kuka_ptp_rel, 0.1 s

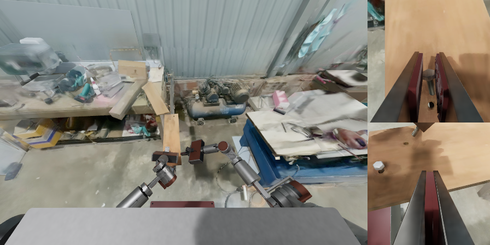R joints 125 -85 -122 -51 75 59 -78, 483 0 836, 14 79 -59, 98 -18 0, 0. L joints -83 -108 137 -88 45 66 -45, 493 100 838, 65 -5 -76, -8 -100 -1, 9. Torso joints 169. Base. Camera 64 2 1640, 67 -1 -75, 0 -100 1

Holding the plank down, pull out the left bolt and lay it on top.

L: PTP_REL {A1 -4.39, A2 -2.03, A3 -2.76, A4 2.94, A5 -5.48, A6 4.21, A7 3.05}
L: GRIP(0.0)
